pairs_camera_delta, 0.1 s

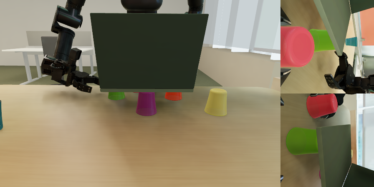R -184 -25 797, 92 38 -6, -19 30 -94, 107. L -21 -38 881, -72 50 -47, -64 -24 73, 77. Camera 261, 1 -95 -31

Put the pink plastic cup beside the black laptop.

R: position x=+0 y=+0 z=+0 | L: position x=+4 y=-5 z=+2 rotation rx=-0.1 ry=+0.0 rz=+0.0 grip=+31
